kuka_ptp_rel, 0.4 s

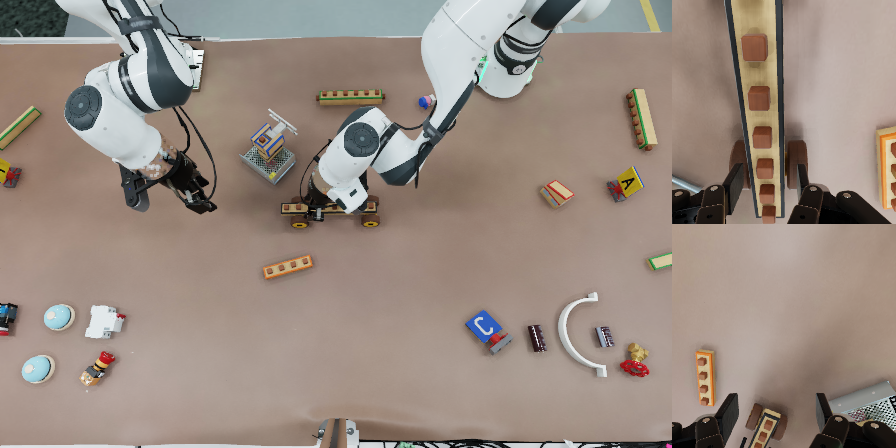R joints 8 1 14 -131 19 136 75, 476 -280 194, -1 24 -97, -91 -40 -9, 68. L joints -37 40 -16 -99 -8 154 -130, 452 -58 70, 0 -36 -93, 100 1 0, 48. Camera 861 37 1038, -35 -2 -94, -1 100 -2

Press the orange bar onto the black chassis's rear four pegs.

R: PTP_REL {A1 4.50, A2 10.26, A3 -0.87, A4 9.42, A5 -8.30, A6 0.31, A7 10.80}
R: GRIP(67.2)
L: PTP_REL {A1 2.40, A2 -5.87, A3 -0.51, A4 -4.95, A5 -0.95, A6 -2.01, A7 1.24}
L: GRIP(47.5)
